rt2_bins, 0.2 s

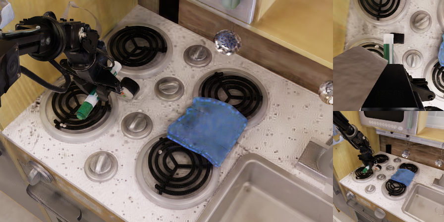R 346 123 81, 24 4 -97, 12 -99 -1, 16. Camera 31 -206 659, 48 30 -82, 53 -85 0

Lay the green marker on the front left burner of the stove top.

0 126 136 125 127 127 128 255
